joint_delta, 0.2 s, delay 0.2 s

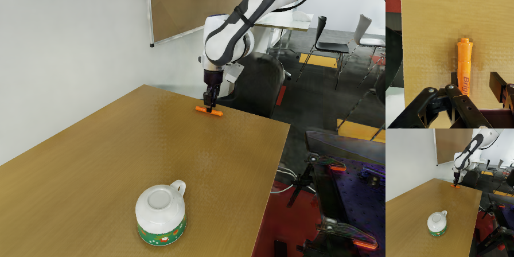R joints -42 49 9 -96 -10 143 -21, 549 -368 36, -2 3 -100, 15 99 2, 43. Camera 424 400 493, 21 -78 -59, -96 -27 2

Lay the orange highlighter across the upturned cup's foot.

R508544492543492516500499
